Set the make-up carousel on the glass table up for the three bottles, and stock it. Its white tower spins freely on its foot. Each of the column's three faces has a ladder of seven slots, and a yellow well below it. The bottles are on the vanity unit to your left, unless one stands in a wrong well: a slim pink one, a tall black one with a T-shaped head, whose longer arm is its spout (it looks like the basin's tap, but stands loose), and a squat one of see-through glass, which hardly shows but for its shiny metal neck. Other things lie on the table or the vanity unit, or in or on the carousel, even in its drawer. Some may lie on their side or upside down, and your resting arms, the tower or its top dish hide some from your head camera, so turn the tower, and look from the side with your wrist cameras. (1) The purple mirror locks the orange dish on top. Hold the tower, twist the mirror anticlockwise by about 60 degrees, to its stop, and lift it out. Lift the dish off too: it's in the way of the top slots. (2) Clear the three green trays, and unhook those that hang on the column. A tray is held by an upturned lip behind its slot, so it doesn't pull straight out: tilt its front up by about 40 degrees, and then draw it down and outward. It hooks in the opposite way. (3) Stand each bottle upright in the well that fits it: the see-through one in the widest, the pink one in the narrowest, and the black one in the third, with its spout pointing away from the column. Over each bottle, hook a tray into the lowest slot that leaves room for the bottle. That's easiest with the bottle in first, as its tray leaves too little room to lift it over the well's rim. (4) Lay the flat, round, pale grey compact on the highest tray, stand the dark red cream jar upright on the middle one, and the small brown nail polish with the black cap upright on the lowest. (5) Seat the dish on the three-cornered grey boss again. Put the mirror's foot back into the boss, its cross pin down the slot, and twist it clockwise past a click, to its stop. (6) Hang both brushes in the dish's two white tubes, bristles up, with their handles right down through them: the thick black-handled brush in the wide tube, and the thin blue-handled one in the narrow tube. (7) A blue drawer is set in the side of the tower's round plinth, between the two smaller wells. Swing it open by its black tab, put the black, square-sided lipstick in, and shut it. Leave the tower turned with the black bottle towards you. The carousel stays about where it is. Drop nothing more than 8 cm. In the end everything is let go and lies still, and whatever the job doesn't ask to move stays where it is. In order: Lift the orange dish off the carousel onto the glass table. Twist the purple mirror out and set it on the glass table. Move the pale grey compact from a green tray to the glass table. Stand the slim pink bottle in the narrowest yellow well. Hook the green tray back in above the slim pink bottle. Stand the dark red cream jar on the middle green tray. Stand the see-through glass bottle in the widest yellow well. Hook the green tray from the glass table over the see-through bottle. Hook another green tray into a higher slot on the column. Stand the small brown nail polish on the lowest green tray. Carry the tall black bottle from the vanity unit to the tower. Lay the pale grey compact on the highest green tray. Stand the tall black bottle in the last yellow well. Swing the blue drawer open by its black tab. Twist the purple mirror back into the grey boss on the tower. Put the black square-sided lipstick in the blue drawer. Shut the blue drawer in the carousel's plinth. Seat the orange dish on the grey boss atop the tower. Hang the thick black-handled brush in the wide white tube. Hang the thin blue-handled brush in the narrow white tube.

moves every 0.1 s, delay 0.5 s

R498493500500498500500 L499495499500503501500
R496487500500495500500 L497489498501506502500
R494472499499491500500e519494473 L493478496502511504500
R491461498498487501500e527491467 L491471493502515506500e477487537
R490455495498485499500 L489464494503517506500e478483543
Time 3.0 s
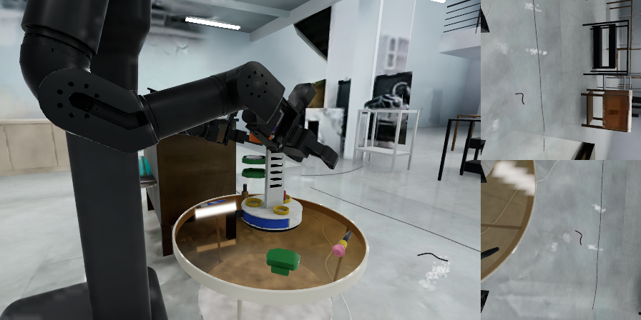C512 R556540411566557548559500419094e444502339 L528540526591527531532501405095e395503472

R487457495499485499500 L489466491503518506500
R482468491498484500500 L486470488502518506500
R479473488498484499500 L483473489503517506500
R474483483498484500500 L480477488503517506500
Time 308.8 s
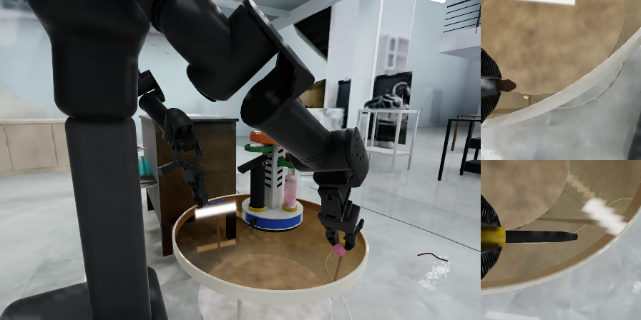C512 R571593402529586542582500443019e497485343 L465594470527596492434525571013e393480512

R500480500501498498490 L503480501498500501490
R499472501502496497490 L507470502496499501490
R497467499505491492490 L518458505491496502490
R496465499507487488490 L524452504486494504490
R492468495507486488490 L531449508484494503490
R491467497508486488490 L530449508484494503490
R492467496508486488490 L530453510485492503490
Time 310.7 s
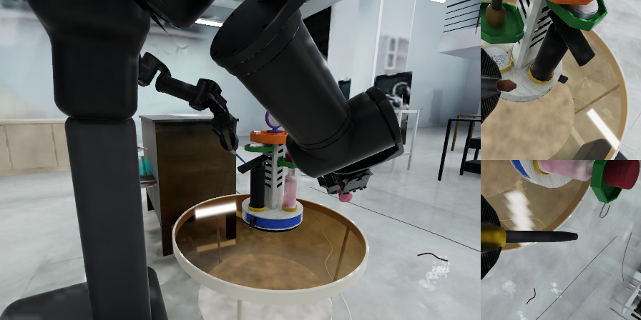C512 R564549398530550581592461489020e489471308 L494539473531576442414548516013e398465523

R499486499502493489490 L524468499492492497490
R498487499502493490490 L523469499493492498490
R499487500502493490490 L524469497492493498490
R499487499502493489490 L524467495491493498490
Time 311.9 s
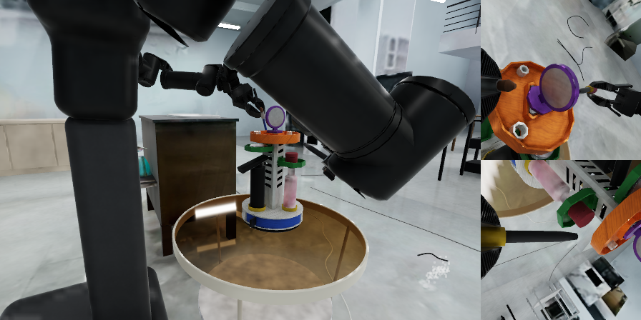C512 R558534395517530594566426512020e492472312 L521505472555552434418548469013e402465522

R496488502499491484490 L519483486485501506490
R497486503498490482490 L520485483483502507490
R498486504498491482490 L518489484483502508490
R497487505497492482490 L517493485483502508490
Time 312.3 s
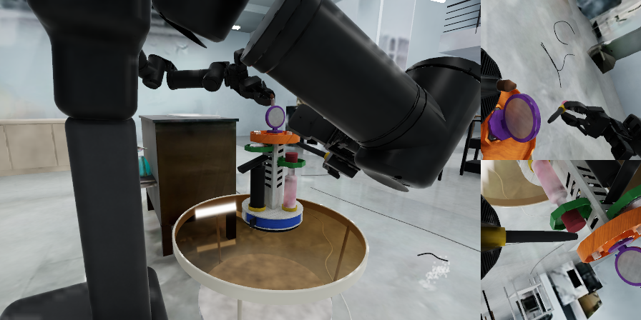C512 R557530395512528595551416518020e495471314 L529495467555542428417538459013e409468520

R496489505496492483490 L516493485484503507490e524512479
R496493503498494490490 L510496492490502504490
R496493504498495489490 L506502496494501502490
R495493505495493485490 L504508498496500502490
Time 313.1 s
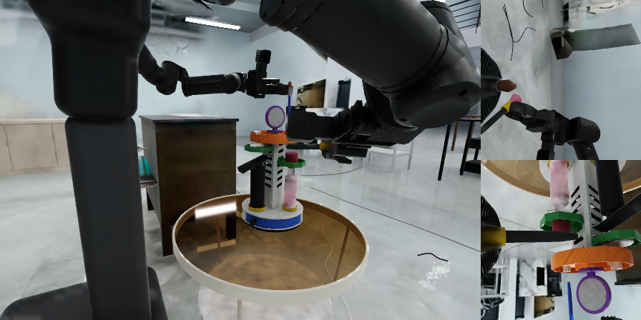C512 R554524397503531595507405531019e496465308 L540488456545519413411505455013e426474509

R497495504496496491490
R497494504497497491490 L500499498
R497494505497497491490 L500499498
R497497503498498495490
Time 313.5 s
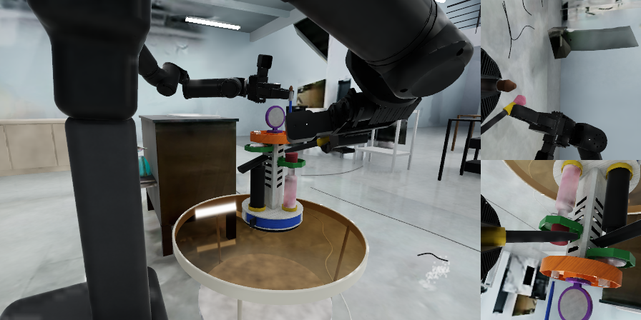C512 R552520399502536593484408536020e494461304 L541491456546517413411502454013e427476507

R499498502
R500500500
hold
hold
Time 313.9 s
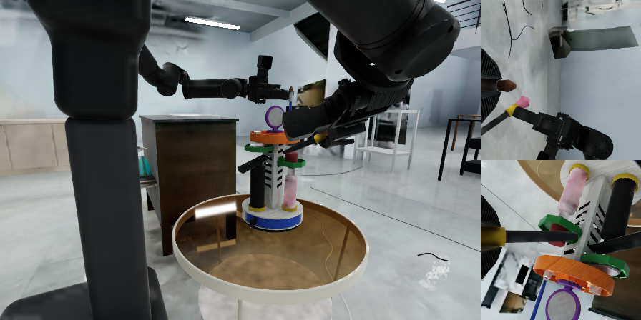C512 R551518401503540591471413539020e493458302 L541491456546517413411502454013e427476507

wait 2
R498494504497498492490
R495490507494495485490
R492485511493494482490
R491486512493495482490
R490485513492495483490
R490486512492495483490
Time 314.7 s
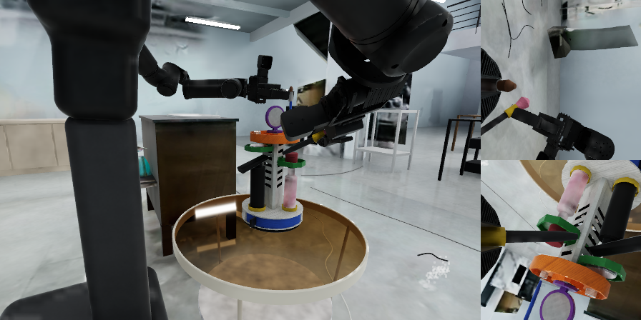C512 R550518401504542591466415541020e493456300 L541491455545517412411502454013e427476507

R492483513493496482490
R491484513492497482490
R490483515492497482490
R491481515492497483490
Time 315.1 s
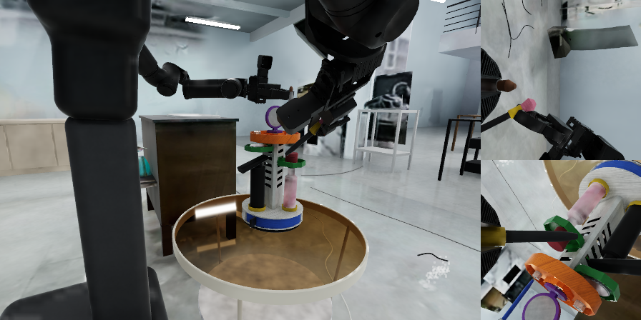C512 R548513405510550586444431546020e492449297 L541491455545517412411502454013e427476507

R492481515492497483490
R494481514493498484490
R494486511496498489490
R495489510497498491490
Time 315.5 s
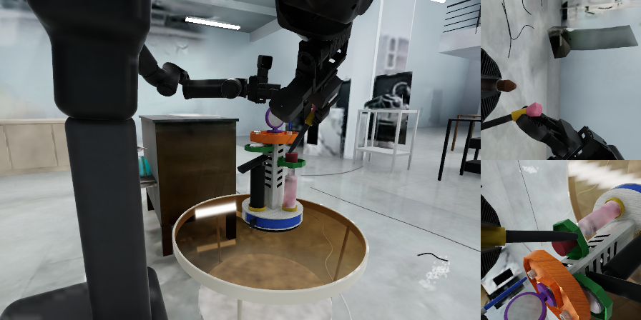C512 R546507410520556580427454550019e492443295 L541491455545517412411502454013e427476507

R497491508496499491490
R496490509497499493490
R497492507498499494490
R497494506498499494490
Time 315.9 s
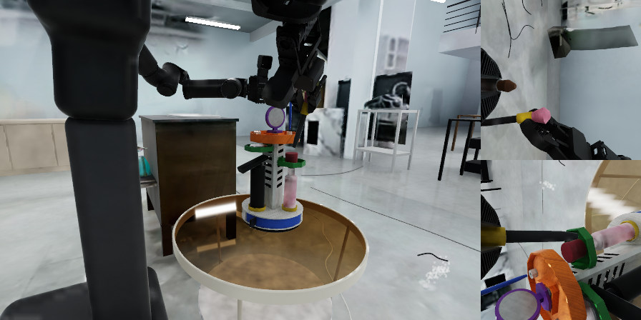C512 R543501414531559574418476552020e492442295 L541491455545517412411502454013e427476507

R497495505498499494490
R497494506498500495490
R497495505498500496490
R497496504
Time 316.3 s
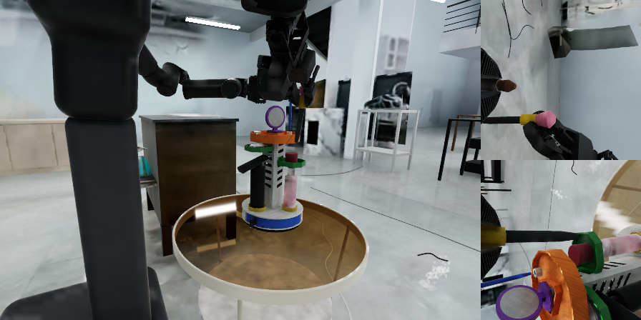C512 R542497417537559572415490552020e493444296 L541491455545517412411502454013e427476507

R499499502
hold
hold
hold
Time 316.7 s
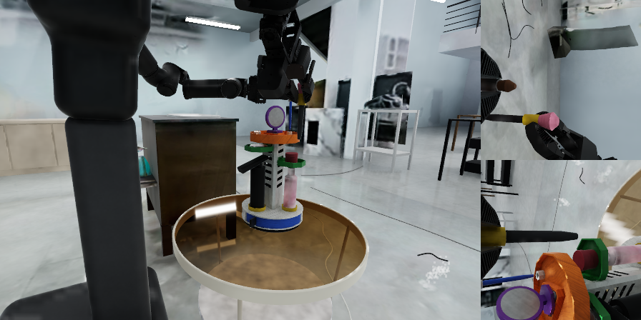C512 R541495419542558570415499552020e494446297 L541491455545517412411502454013e427476507

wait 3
L500501500501500501490
L500502500
L500503500
L501504500501500501490
L501505500
L500504500
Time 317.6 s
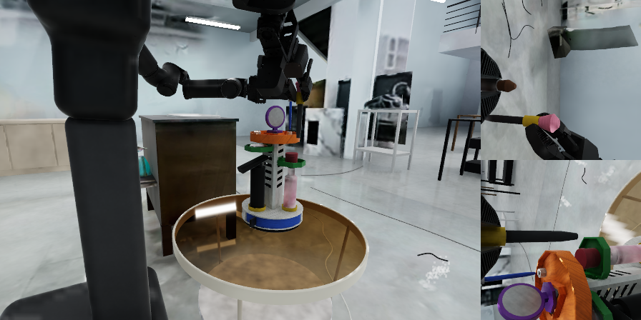C512 R541494419542558570414500552020e494447298 L541491455545517412411502454013e427476507

L500505500
L500505500
L500507500
L499509500
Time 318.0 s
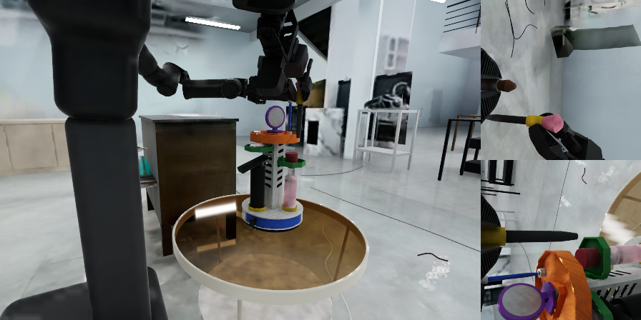C512 R541494419542558570414500552020e494447298 L541493455545518413411501454013e427476507

L499509500
L499508500
L500508500
L500508500
